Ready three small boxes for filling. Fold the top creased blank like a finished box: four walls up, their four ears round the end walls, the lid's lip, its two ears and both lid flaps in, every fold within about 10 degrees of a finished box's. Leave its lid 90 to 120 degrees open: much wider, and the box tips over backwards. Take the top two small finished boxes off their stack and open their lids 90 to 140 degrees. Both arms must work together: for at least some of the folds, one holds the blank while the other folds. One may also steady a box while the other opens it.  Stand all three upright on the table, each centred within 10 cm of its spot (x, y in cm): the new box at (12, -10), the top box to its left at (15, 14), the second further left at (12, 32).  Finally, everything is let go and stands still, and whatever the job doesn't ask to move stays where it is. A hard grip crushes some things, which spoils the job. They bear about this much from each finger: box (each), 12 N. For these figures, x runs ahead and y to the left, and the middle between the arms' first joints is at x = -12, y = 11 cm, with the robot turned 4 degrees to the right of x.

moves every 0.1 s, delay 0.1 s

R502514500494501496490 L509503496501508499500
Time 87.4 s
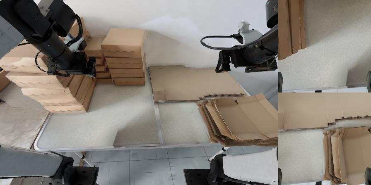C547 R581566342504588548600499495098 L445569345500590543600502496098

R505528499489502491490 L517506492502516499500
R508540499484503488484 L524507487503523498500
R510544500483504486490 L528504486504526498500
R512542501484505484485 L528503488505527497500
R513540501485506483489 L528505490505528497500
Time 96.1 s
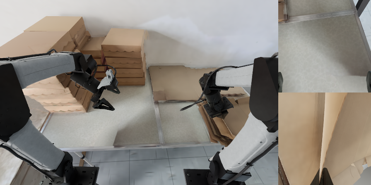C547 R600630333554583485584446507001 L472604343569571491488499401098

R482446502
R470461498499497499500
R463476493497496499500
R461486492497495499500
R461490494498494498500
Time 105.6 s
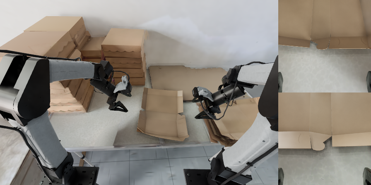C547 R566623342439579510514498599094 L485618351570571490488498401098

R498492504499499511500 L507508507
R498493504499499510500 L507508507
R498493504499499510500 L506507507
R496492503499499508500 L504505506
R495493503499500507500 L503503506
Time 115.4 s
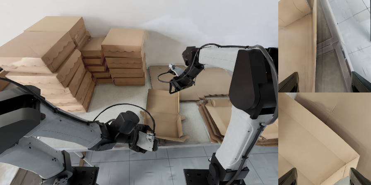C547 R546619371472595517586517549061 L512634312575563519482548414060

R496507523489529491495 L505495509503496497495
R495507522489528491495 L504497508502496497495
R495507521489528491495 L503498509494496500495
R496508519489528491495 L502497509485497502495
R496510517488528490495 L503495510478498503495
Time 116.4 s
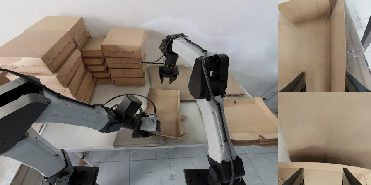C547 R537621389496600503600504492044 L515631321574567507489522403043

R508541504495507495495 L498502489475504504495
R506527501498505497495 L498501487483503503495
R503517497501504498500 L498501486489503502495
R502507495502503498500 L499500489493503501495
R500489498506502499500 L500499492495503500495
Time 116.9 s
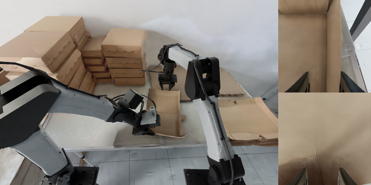C547 R539633384500600491599499486037 L514632320571570492488501401034

R497478501509502500500 L501498494496502500495
R496479498509502500500 L501498496497502500495
R497486495508502500500 L501498498498501500495
R497493494506502499500 L501499499499500500495
R497499493505502499500 L501500500500500500495
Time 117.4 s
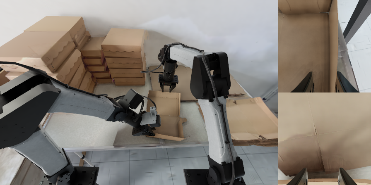C547 R538629378500600494599499486037 L514632318571569487485497401026

R497501493504502499500 L501501502501500500495
R498500499505502500500 L501500502501500500495
R499497508506502500500 L500500502501500500495
R501488517507503500500 L500499502501500500495
R501481522507503500500 L500500501501500500495
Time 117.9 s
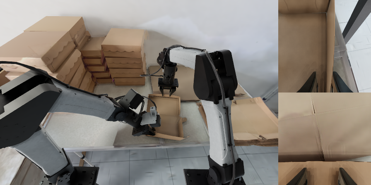C547 R537630372501600492599498486037 L514632318571569486485496401018

R509476513506502500500 L500500501501500500495
R519479501504502499500 L500500501501499500495
R528487482 L500500501501499500495
R532487478 L500500501501500500495
R530486482504501499500 L500500501501500500495
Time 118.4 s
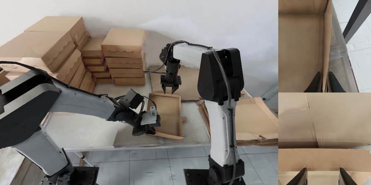C547 R540624370500600493599499485037 L514632318571569487485496401007

R520489495507500500500 L500500500501500500495
R517497500505500501500
R515503501503500502500
R515505501501500502500 L497502499
R513503501501500503500 L497502498
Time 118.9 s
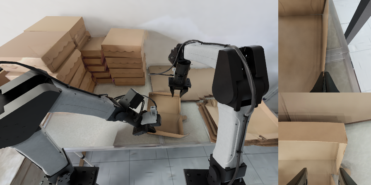C547 R548621362500600492599499485037 L515631318572568488485498401001

R509500503502500503500 L497502498499500502508
R508499502502500503500 L497502498
R507499503502500503500 L497502498
R508500502502500503500 L498502498
R508500501502500503500 L498502498
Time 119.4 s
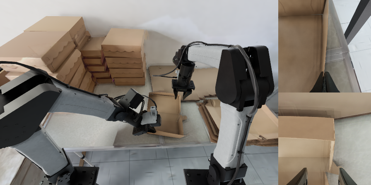C547 R552623359498599488599501485037 L515631318572569488485498401001

R506499503502500502500 L498502499
R504498506503500502500 L498501499
R502497508504500501500
R502498508504500501500
R503498508504501501500
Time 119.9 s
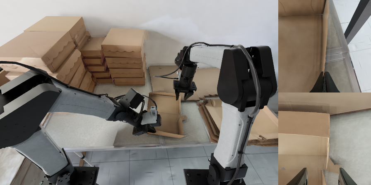C547 R553623358496599487599502485037 L515631318572569488485498401001

R503497508504501501500
R502498507503501501500
R501498506
R500499504
R500499503
R500499503
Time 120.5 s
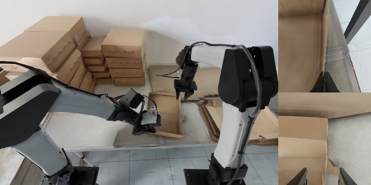C547 R553623359496599489599503485037 L515631318571569488485498401001

R500499502
R500499502
hold
hold
hold
hold
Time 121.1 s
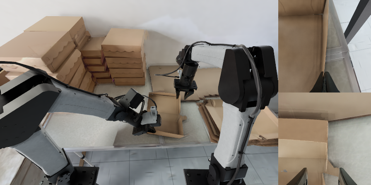C547 R553622360495599490599503485037 L515631318571569488485498401001

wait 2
R502515497502502498500
R504530495504504496500
R504536493503504496500
R503533498504503497500
R502518506505502498500
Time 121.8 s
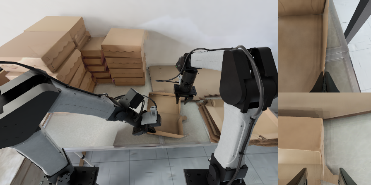C547 R554630357496599490599502483037 L515631318571569488485498401001

R502510505504502498500
R501506503502502498495
R502505499501502497495
R502505497500502497495
R503505496499502497495
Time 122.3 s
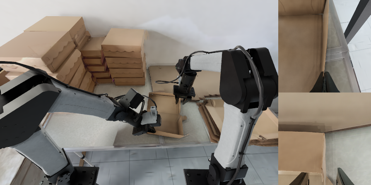C547 R554633359496600495598503483032 L515631318571569488485498401001

R502504496499501498495
R501502498499501499495
R500501498
hold
hold
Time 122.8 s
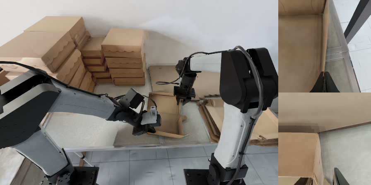C547 R555634359498600494598501481026 L515631318571569488485498401001

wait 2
R499501499500499500495
R499501499500499500495
R499500499500499500495
R500499501500500500495
R500499501500500500495
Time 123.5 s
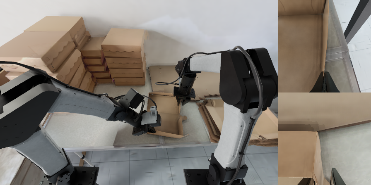C547 R554634358498600494598501481019 L515631318571569488485498401001

R500499501500500500495
hold
hold
hold
hold
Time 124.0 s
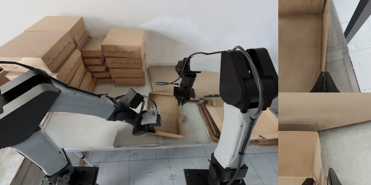C547 R554634358498600494598501481014 L515631318571569488485498401001

hold
R500499501500500500495
R500499501501500500495
R500500501501500500495
R500500501500500500495
R500500501500500500495
hold
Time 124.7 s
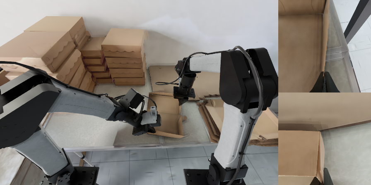C547 R554634358498600494598501481001 L515631318571569488485498401001

hold
hold
R501500501501501500508
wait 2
R500496501501500501500
R500491501
R500486499502500502500
R500481498504500501500
R499479495509500500500
R499479493513500499500
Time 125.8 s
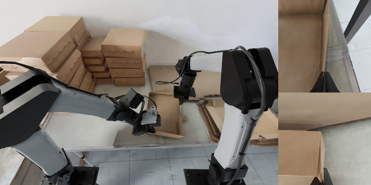C547 R554631358498600494598501482001 L515631318571569488485498401001

R499482492516500498500
R500486495517501497500
R500489495517501497500
R500491495518501496500
R500491495518501496500
